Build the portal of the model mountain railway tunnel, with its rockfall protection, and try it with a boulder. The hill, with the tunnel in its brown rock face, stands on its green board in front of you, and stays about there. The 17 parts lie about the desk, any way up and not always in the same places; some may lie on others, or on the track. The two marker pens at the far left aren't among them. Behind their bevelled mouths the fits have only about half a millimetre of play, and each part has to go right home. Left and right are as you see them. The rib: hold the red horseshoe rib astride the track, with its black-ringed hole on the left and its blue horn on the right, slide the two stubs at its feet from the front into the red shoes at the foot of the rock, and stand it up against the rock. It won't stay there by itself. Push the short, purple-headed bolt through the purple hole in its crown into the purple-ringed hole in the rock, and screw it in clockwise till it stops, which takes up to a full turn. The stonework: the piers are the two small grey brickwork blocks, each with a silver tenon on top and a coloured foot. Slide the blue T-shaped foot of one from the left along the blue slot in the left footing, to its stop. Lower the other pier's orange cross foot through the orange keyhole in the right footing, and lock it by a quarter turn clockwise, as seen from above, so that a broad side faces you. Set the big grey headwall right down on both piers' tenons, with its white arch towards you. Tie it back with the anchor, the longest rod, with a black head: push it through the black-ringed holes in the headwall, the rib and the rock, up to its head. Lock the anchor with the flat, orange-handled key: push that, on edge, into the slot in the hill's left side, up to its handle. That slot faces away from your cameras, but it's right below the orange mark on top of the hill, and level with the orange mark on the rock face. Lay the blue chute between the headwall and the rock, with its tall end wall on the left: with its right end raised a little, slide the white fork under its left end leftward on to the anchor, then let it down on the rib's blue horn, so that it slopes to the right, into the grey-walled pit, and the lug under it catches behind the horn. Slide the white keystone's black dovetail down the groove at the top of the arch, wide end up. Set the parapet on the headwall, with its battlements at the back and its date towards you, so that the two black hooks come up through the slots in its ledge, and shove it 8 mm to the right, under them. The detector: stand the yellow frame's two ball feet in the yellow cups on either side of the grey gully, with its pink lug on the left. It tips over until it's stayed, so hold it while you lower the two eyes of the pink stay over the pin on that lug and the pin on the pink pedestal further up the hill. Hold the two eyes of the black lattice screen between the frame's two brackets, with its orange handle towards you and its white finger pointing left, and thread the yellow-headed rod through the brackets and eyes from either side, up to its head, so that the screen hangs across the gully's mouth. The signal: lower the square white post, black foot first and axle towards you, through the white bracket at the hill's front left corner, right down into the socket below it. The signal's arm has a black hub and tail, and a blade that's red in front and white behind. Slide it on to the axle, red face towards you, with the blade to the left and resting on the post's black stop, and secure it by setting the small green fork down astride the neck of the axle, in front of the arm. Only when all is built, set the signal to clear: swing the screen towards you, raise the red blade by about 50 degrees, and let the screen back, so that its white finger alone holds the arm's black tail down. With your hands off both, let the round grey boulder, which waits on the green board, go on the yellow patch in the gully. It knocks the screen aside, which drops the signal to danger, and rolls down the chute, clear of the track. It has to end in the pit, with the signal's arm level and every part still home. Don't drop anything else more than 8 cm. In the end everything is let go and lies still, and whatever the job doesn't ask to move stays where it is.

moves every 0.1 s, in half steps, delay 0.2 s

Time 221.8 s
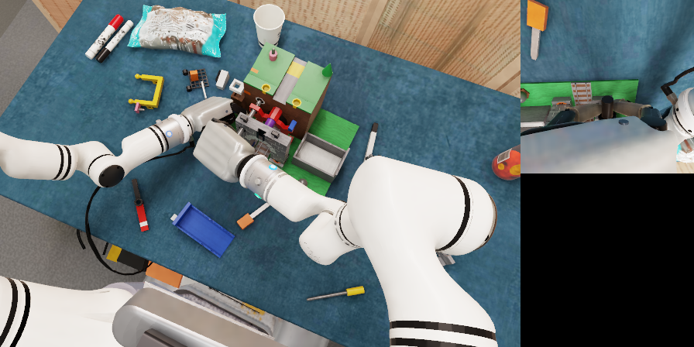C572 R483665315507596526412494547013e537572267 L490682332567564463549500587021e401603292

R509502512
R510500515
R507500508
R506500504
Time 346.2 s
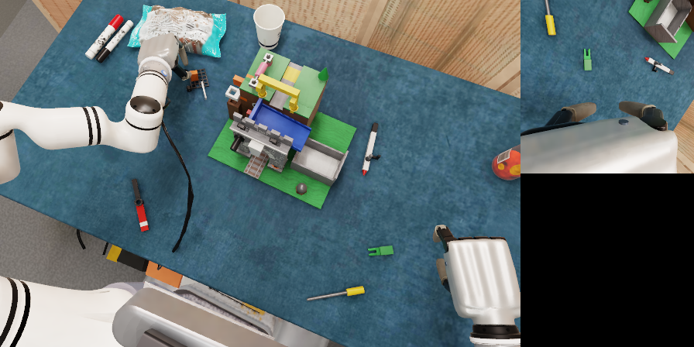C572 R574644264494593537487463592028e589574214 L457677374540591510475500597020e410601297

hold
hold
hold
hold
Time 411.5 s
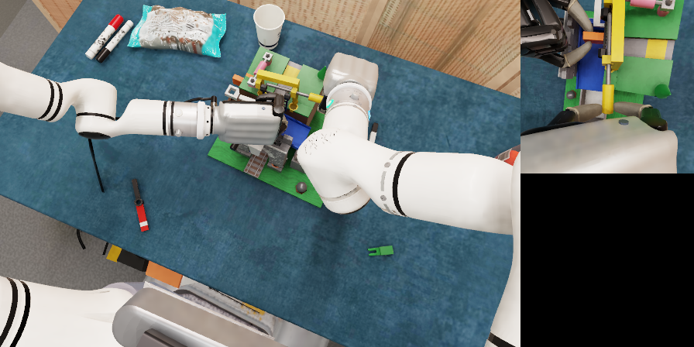C572 R530640332471596500531509594012e552548262 L505648333538553575590497456010e409578308

R513498501
R513498501
R513498501
R512500502
R507500501
R504500500
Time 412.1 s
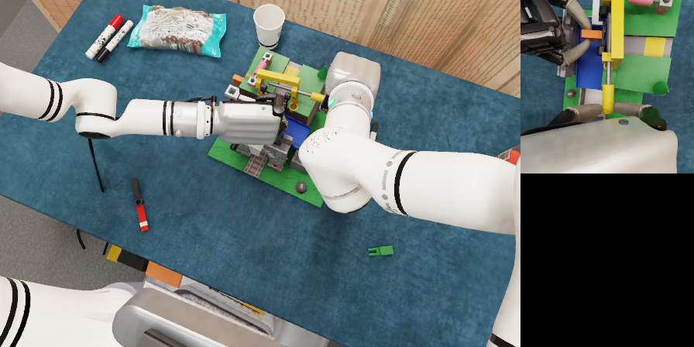C572 R531640332471596501532509594012e552548262 L505648333538553575590497456010e409578308

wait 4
R494500502
R489500504500498500492
R486498508
R485500506
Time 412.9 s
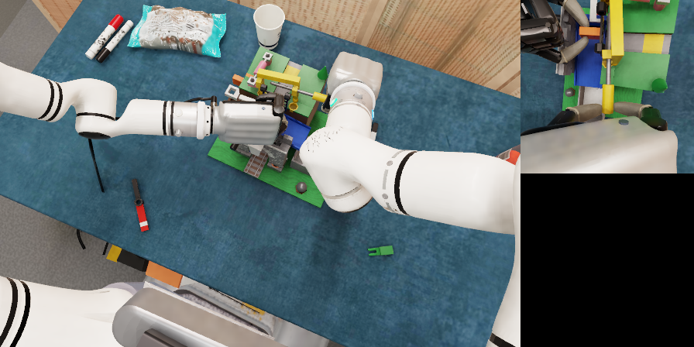C572 R532640332472596501533509594012e552548262 L505648333538553575590497456010e409578308

R486500501
R486500501
R486500501
R486500501
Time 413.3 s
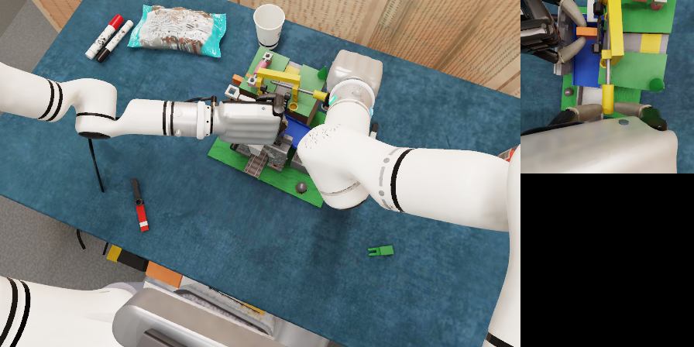C572 R531640333473596501533508594012e551548262 L505648333538553575590497456010e409578308

R486500501
R487500501
R487500501
R487500499
R489500500
R489500500
R489500500
R489500500
R489500500
R489500500
R489500500
R489500500
R489500500
R489500500
R495500498497498503492
R501502497493500505492
R507502495490502506492
R509502496491502506492
R507500497
R506498500
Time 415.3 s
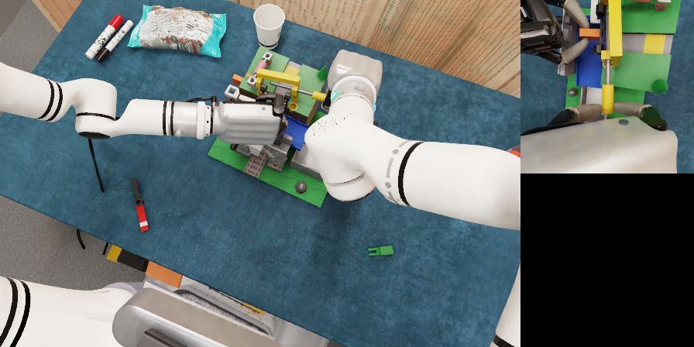C572 R531640332469595496532515594012e552546262 L505648333538553575590497456010e409578308

R506500500
R504500500
R504500500
R504500500
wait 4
R499498498506498498492
R497498497511496496492
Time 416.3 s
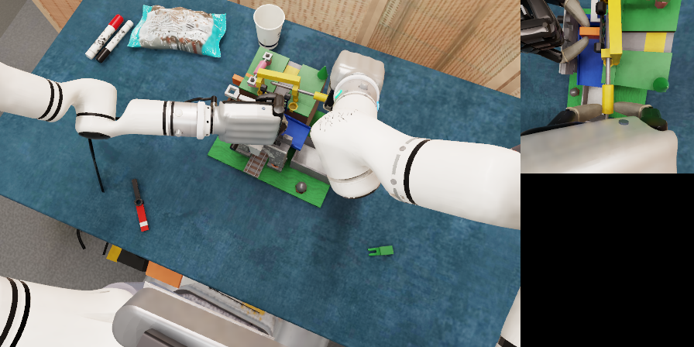C572 R532640332469595495533515593012e553546261 L505648333538553575590497456010e409578308

R491500499507496495492
R486502501
R484502502
R486502501
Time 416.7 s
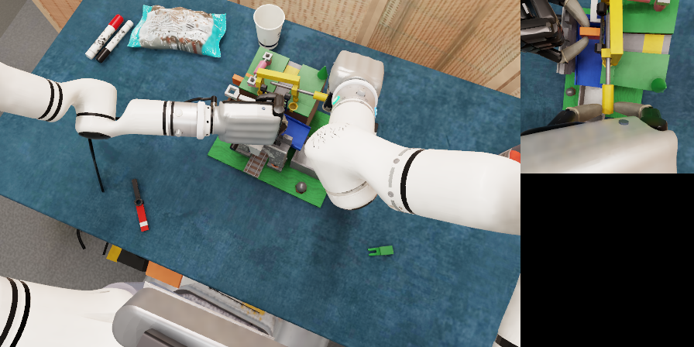C572 R532640333471596500532510594012e553547262 L505648333538553575590497456010e409578308

R489502500
R493500499
R493500499
R493500499
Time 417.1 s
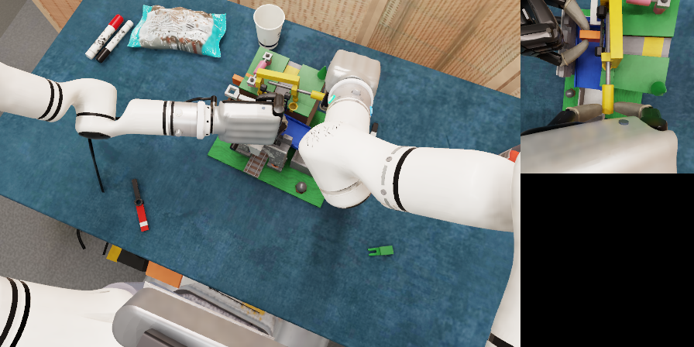C572 R530640333472596500532510594012e552548262 L505648333538553575590497456010e409578308

R496502500
R496502500
hold
hold
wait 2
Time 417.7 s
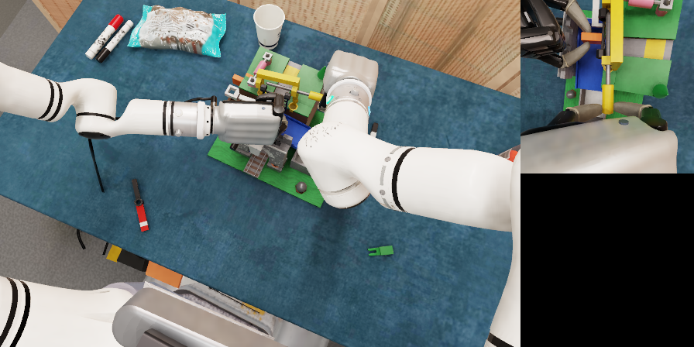C572 R530640333471596499531510594012e551548262 L505648333538553575590497456010e409578308

R496500500504502499492
R492500501507502497492
R487500501
R484500502
R488500503
R494500502
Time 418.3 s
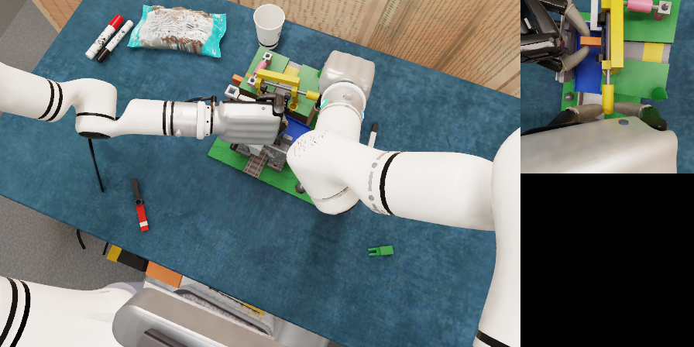C572 R528640333473596503532507594012e550549263 L505648333538553575590497456010e409578308

R496500501
R496500501
R496500501
R496500501
R496500501
R496500501
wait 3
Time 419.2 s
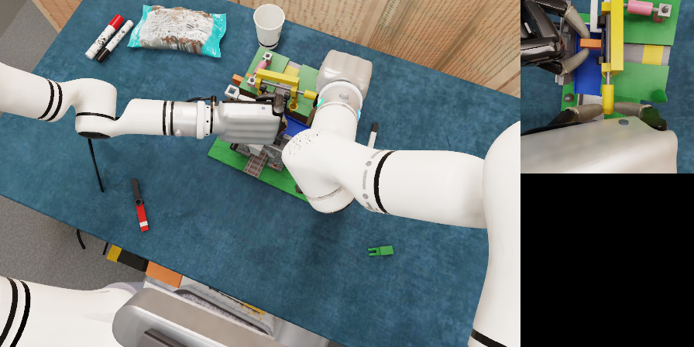C572 R527640333473596503533507594012e549549264 L505648333538553575590497456010e409578308

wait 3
R504500499
R509498496
R511498496498502501492
R509500496
R510502498
R508502499
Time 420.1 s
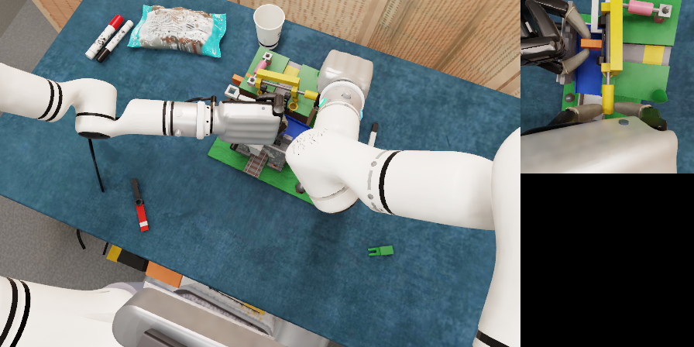C572 R528640333472596502532507594012e550549263 L505648333539553575590497456010e409578308

R508500499
R510500498
R508500499
R508502499
R507502497
R506500498
R504502499
hold
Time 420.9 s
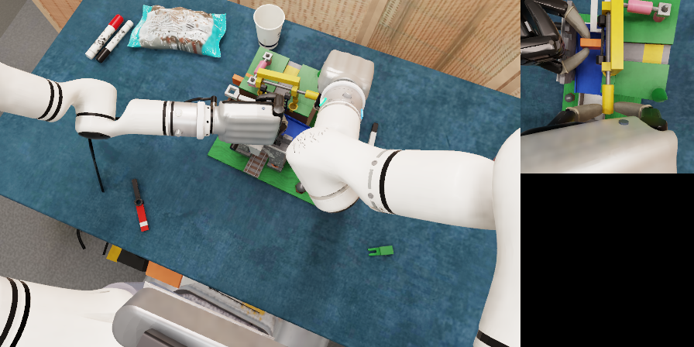C572 R528640333472596502533507594012e550549263 L505648333539553575590497456010e409578308

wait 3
R496500501
R491502504
R484500504
R488498503
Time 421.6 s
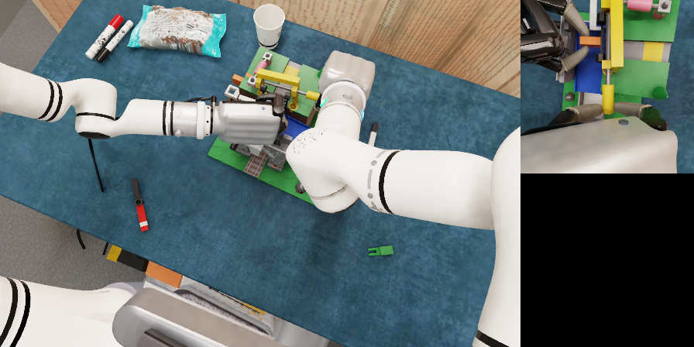C572 R528640333472596502533507594012e549549263 L505648333538553575590497456010e409578308

R492498501
R492500501
R492500501
R492498501
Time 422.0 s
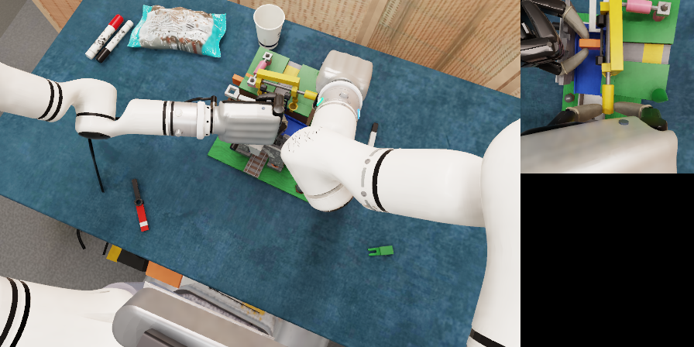C572 R528640333473596502534507594012e549549264 L505648333538553575590497456010e409578308

R494498500
R494500500
R494500500
R494500500
R496500500
R496500501
R496500501
R496500501
R496500500
R496500500
R496500501
R502500499
R508500499500496500492
R512500497
R510502498
R510502498
R510502498
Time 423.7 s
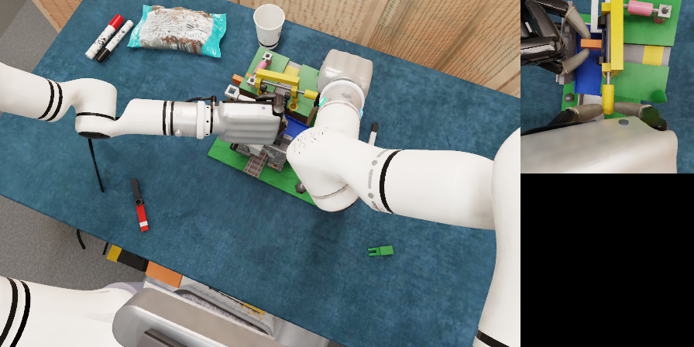C572 R528640333472596502531507595012e550549263 L505648333538553575590497456010e409578308

R510502498
R510502498
R510502498
R510502498
R508502499
R506500500
R504500500
R504500500
hold
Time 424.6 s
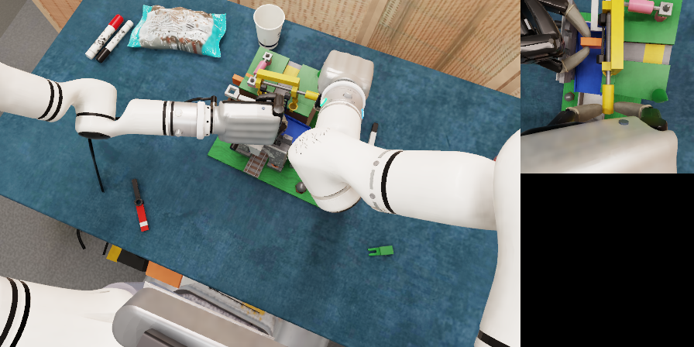C572 R528640333472596502532507595012e550549263 L505648333538553575590497456010e409578308

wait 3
R494500502
R489500504
R484500504503500501492
R487502501
R492500501
R491500499
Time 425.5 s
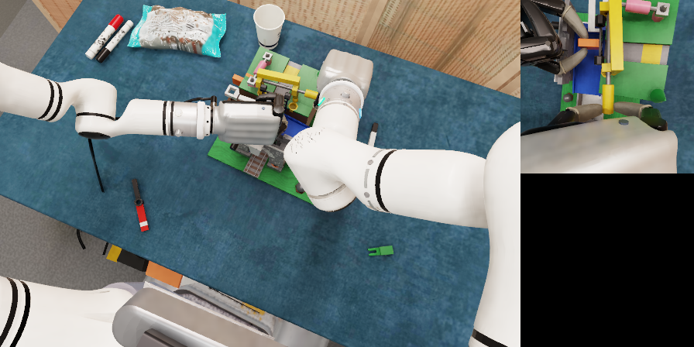C572 R528640334473596503533506594012e549550264 L505648333538553575590497456010e409578308

R493500499
R493500499
R491500499
R494500500
R494500500
R494500500
R494500500
R496500500
R496500500
R496500500
R496500500
R496500500
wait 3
R502500499496500501492
R507500497494500502492
R512500497493500503492
R510500498
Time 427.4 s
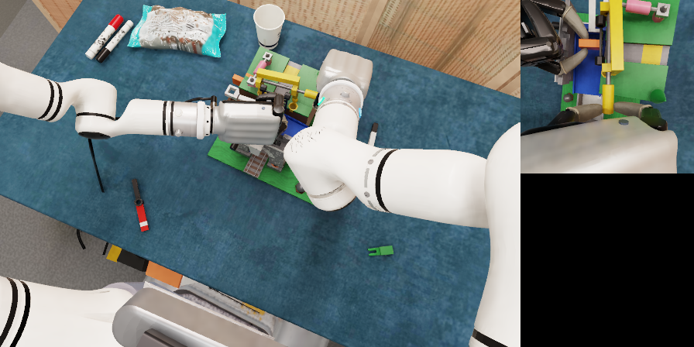C572 R528640334472596501532508594012e549549263 L505648333538553575590497456010e409578308

R510500498
R513500499
R513500501
R513500501
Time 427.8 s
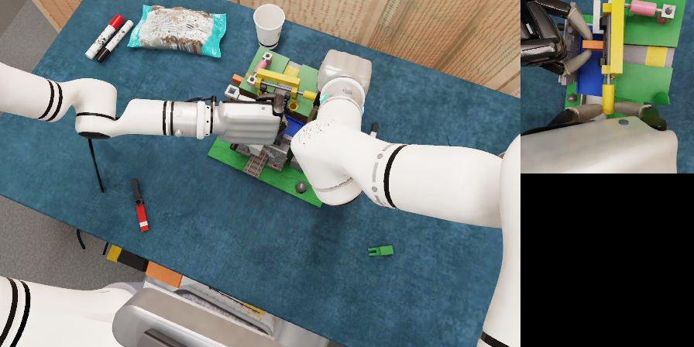C572 R527640333470595499531511595012e550548263 L505648333538553575590497456010e409578308

R513498501
R513500499
R509500501
R506500500
hold
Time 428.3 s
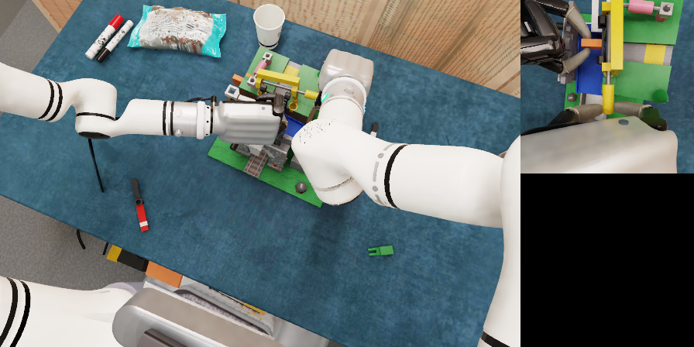C572 R528640333471596499532511594012e550548263 L505648333538553575590497456010e409578308

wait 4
R496500500502500499492
R489498500504498499492
R483498500
R487498501
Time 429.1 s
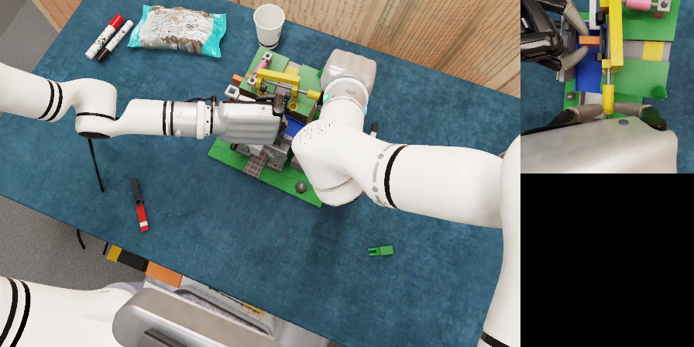C572 R528640333472596500532509594012e550548263 L505648333538553575590497456010e409578308

R494500500
R494500500
R494500500
R494500500
R494500500
R494500500
R496500500
R496500500
R496500500
R496500500
R496500500
R496500500
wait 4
R504498499502500499492
R510498498504500499492
R514500497
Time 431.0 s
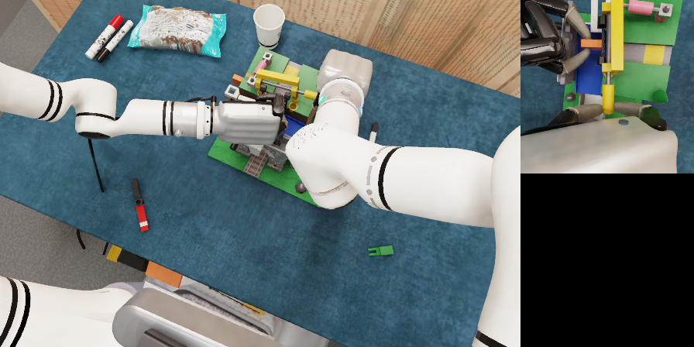C572 R527640333472596501532508594013e549549263 L505648333538553575590497456010e409578308

R512500497
R513500499
R513502499
R513502499
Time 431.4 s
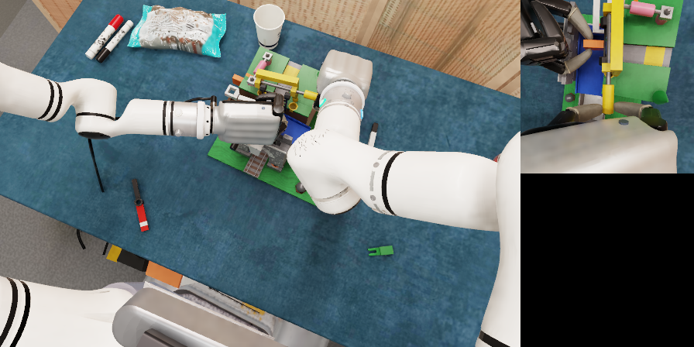C572 R527639333472596502531507595013e550549263 L505648333538553575590497456010e409578308

R513502499
R513502499
R513500499
R511500500
R509500501
R504500500
R504500500
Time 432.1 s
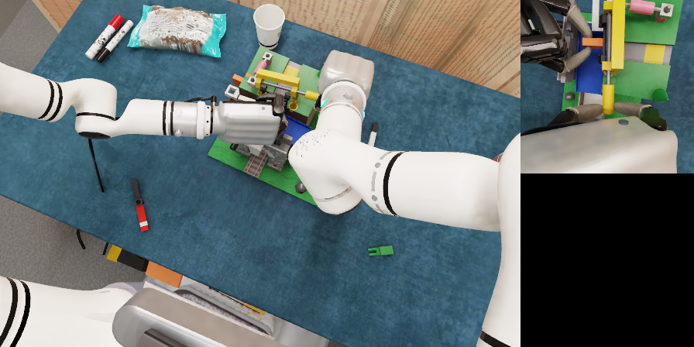C572 R528640333472596502531507595013e550549263 L505648333538553575590497456010e409578308

hold
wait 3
R494500500
R488500503500502500492
R482498503
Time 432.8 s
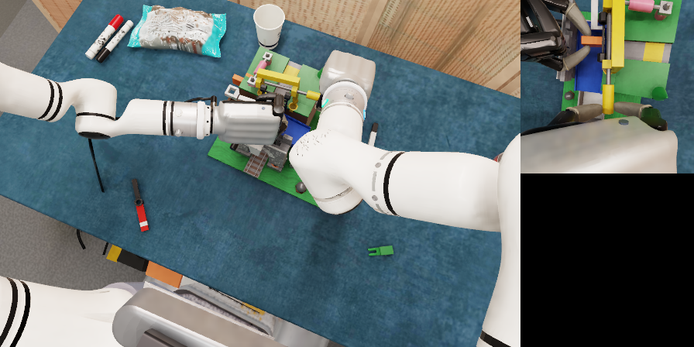C572 R529640333473596502532507594013e550549263 L505648333538553575590497456010e409578308

R484498502
R490498502
R494498500
R494498500
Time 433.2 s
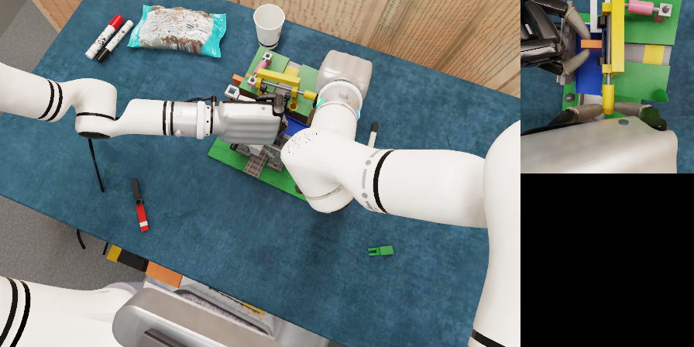C572 R527640333473596502533507594013e548549264 L505648333538553575590497456010e409578308

R494498500
R494498500
R496498500
hold
hold
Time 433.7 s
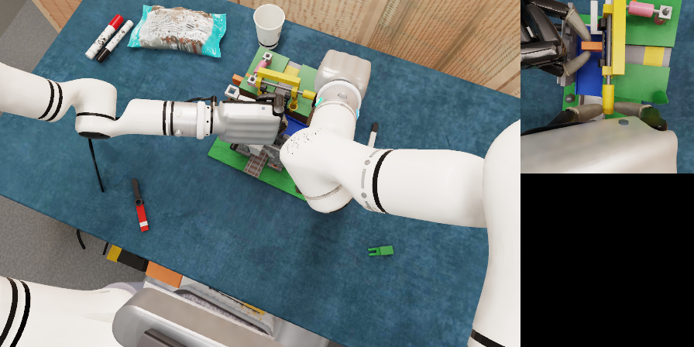C572 R527640333473596502533507594013e548549264 L505648333538553575590497456010e409578308

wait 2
R494502500503504503492
R489504500504506505492
R486506501
R487502505
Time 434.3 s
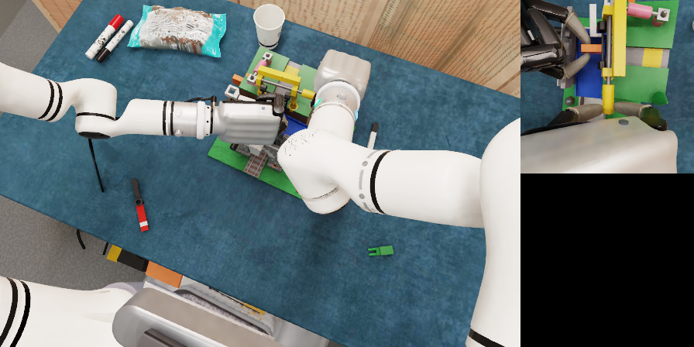C572 R525640333471596504535506594013e548550264 L505648333538553575590497456010e409578308

R491500504
hold
hold
hold
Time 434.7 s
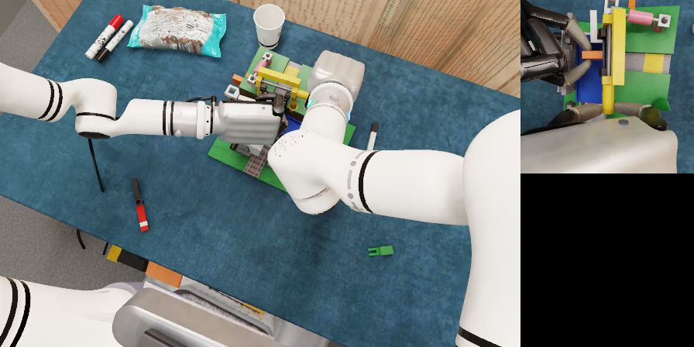C572 R524640333471596505535506593013e546551265 L505648333538553575590497456010e409578308

hold
R498502501499502503492
R496506501496506506492
R496506500495506509492
R494506500495506509492
R494504500496504506492
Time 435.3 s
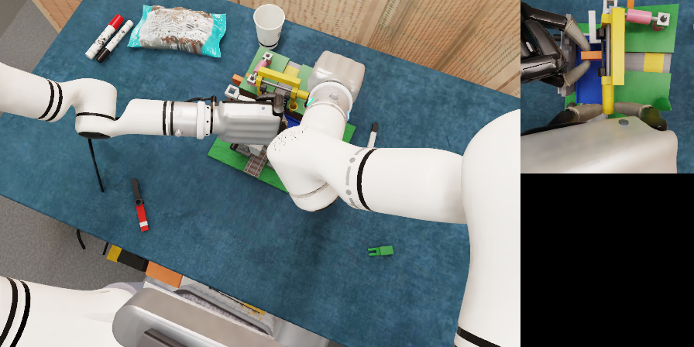C572 R524641333469595504538509592013e546551265 L505648333538553575590497456010e409578308

R496502500
R496502500
R496502500
R496502500
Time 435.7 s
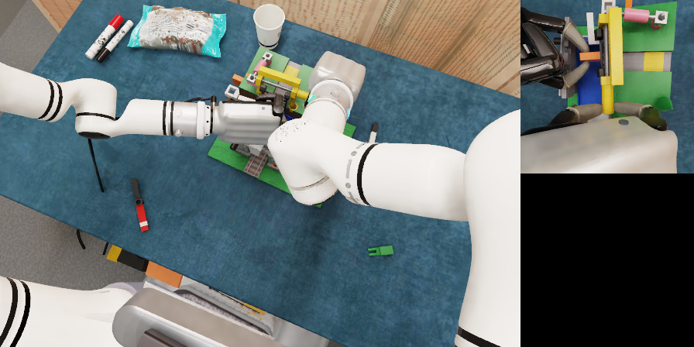C572 R524641334467594503539511591013e546551265 L505648333538553575590497456010e409578307

R496502500
R496502500
R496502500
R496502500
R496502500
R496502500
R496502500
R496502500
R496502500 L497498493
R496502500 L495498487
R496502500 L494498485
R495502498 L494500485
R495502498 L496500489
R496502500 L490504496
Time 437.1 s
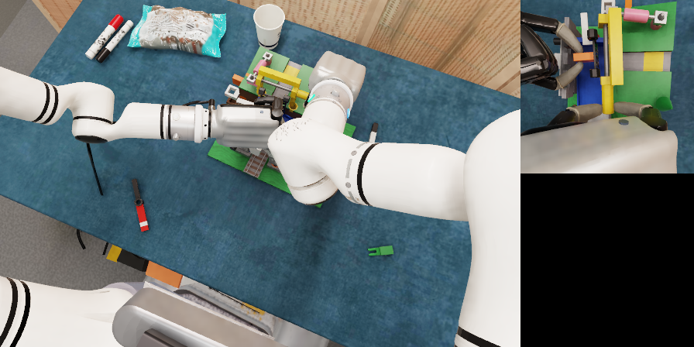C572 R524641334467594503539511591013e546551265 L505647329540553575590496456010e407578307

R496502500 L489504494
R497502499 L490504496
R497504497 L492504501
R497504497 L493504505
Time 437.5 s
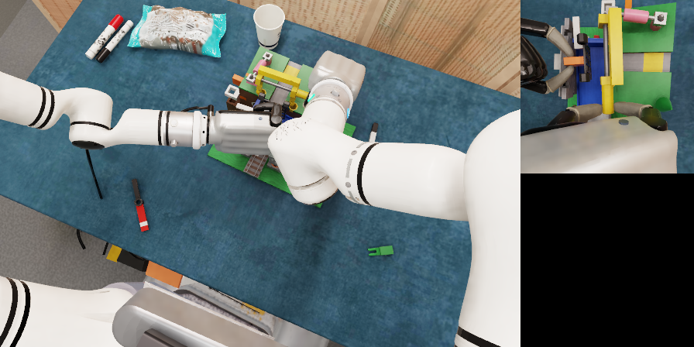C572 R524641334467594503539511591013e546551265 L504647327540553575589496455010e406578307

R497504499 L494504507
R497504499 L494504507
R499504496 L495504504
R499504496 L496504501
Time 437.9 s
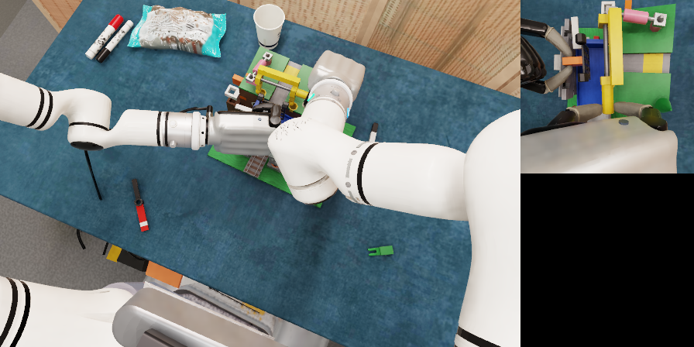C572 R524641334466594503539511591013e546551265 L504647328539553575590496456010e406578307

R499504496
R499502496
R499502496
R499504496
R499504496
R499502496
R499502498
R498504494500502500492
R496504491500504500492
R496504489499504498492
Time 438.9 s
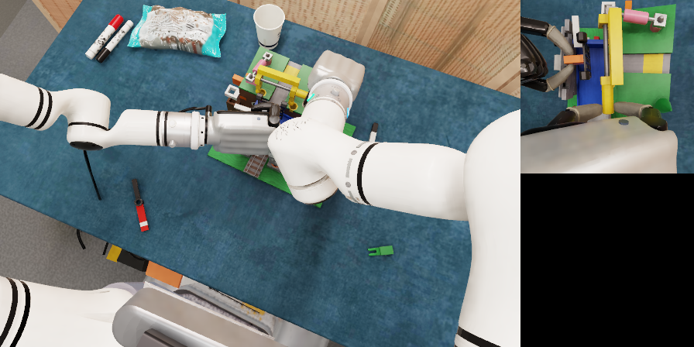C572 R523641334466594504540511591013e546551265 L503647328539553575590497456010e406578307

R497504486497506499492
R497506486498506501492
R497506488498506501492
R497506488497506499492
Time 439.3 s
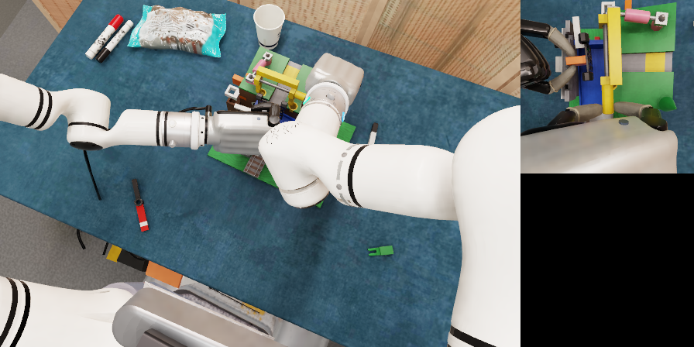C572 R523641332467594505543510590013e544551265 L503647328539553575590497456010e406578307

R499506486497506499492
R500506489
R501506493
R501504493
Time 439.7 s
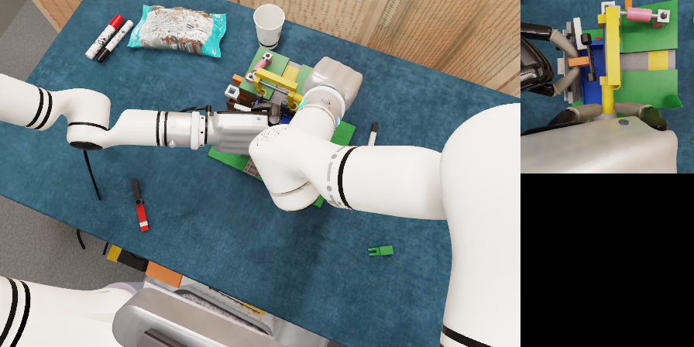C572 R522641331467594506546510588013e543552266 L503647328539553575590497456010e406578307

R501504493
R502506495
R502506495
R502504495
R502504495
R502504495
R502504495
R502504495
R502504495
R502504495
R500502496
R497500499
R499498498
hold
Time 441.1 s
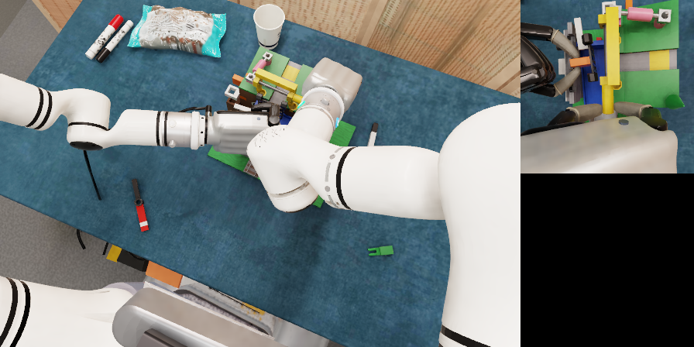C572 R522641331467594505546511588013e543551266 L503647328539553575590497456010e406578307

R504498499
R507498497
R507498497
R506498500
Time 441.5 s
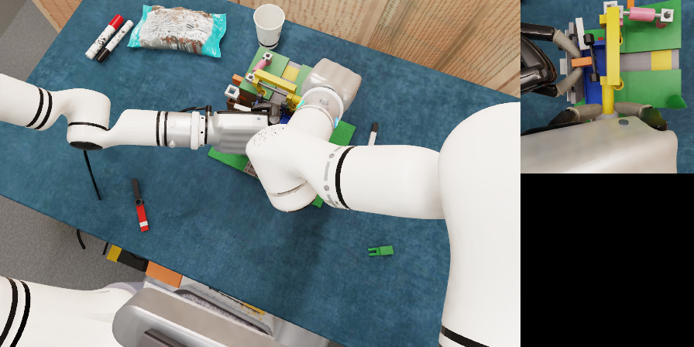C572 R522641330467594505546512588013e543551266 L503647328539553575590497456010e406578307

R506496504
R506496504
R506496504
R506496504
R505498502
R505498502
R503498503
